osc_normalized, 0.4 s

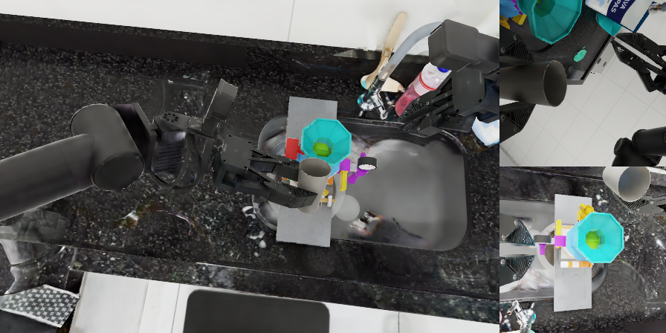R 451 -189 308, 0 34 -94, 100 0 0, 10. L 329 -32 274, -14 -97 -22, -83 0 56, 46. Camera 160 48 884, 31 4 -95, 12 -99 0

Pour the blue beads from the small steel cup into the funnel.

[0.000, 0.000, 0.000, 0.000, 0.000, 0.000, 0.81, 0.001, -0.075, -0.009, -0.002, 0.136, -0.005, 0.45]
